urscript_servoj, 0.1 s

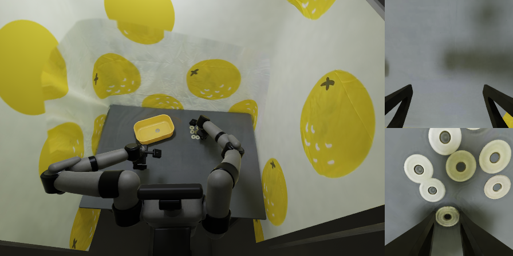R joints -49 19 -55 -63 6 60 -47, 529 -163 16, 4 4 -100, 80 -60 1, 31. L joints -53 74 -73 -141 -6 59 -57, 308 192 128, 1 2 -100, -100 -3 -1, 89. Camera -167 -44 1167, 55 -4 -83, -3 -100 2
servoj([-0.8555, 0.3296, -0.9565, -1.0983, 0.1015, 1.0487, -0.8188]) # right
rq_move(167) # right
servoj([-0.9279, 1.2937, -1.2818, -2.4619, -0.1097, 1.0269, -0.9935]) # left
rq_move(2) # left

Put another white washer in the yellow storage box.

servoj([-0.8738, 0.3104, -0.9079, -1.1875, 0.1709, 1.1526, -0.7659]) # right
rq_move(197) # right
